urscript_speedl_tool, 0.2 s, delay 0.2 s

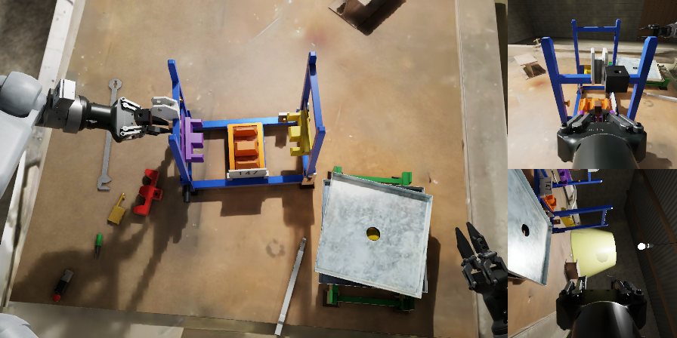R 404 915 187, -33 0 94, 10 -99 4, 41. L -183 950 419, 86 50 6, 7 0 -100, 14. Camera 1149, 0 95 32, 100 0 0

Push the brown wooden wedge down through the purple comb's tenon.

speedl(in_tool([0.000, 0.000, 0.000, 0.00, 0.00, 0.00]), a=5) # right
rq_move(153) # right
speedl(in_tool([-0.032, 0.000, 0.022, 0.00, 0.00, 0.00]), a=5) # left
rq_move(255) # left
